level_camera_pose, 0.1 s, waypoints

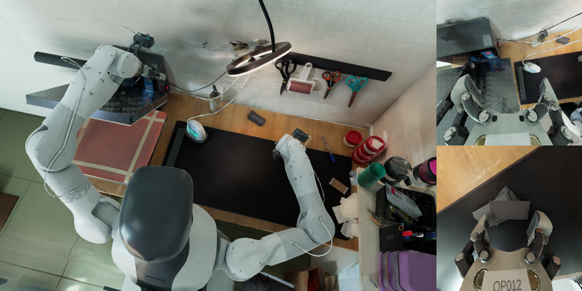R 342 1216 510, 22 94 25, 75 0 -66, 85. L -262 835 705, 21 83 52, 93 0 -37, 126. Camera 1234, 0 91 42, 100 0 0
R585804377522594525575500434085 L434709426521583552593500463126

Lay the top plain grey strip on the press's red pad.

R586804378522594526575500434086
